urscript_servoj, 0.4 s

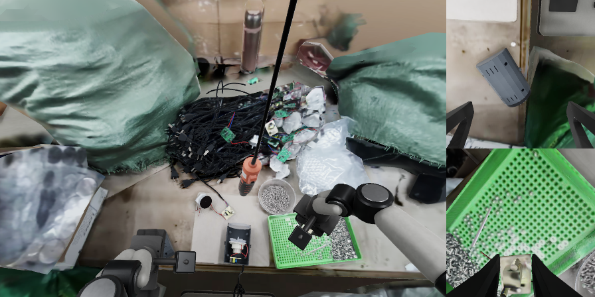R joints -60 45 -73 -74 -14 -30 -74, 412 -218 80, -27 2 -96, 62 77 -16, 29. L joints -55 73 -74 -141 -6 58 -58, 309 184 153, 1 1 -100, -100 -2 -1, 89. Camera 296 8 788, 46 3 -89, 3 -100 -2
servoj([-1.0440, 0.7791, -1.2698, -1.2939, -0.2447, -0.5186, -1.2861]) # right
rq_move(172) # right
servoj([-0.9632, 1.2671, -1.2967, -2.4551, -0.0993, 1.0204, -1.0074]) # left
rq_move(3) # left

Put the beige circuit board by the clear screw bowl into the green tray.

servoj([-1.0219, 0.7908, -1.2960, -1.3133, -0.2825, -0.5165, -1.2411]) # right
rq_move(189) # right
